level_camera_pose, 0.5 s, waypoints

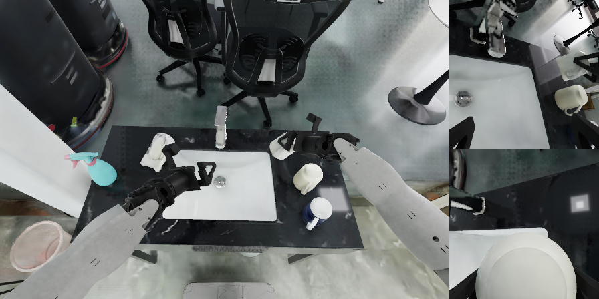R 246 663 444, -43 73 54, 86 50 1, 74. L -55 604 313, 55 46 70, 76 -62 -19, 88. Base. Head 0 58. Camera 819, 2 85 53, 100 -2 0
R562666361457573554586550501074 L486651328555546570576438481088 B500500500 E500500

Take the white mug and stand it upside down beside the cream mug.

R573673367480581555598519508034 L480650325538550578592469475090
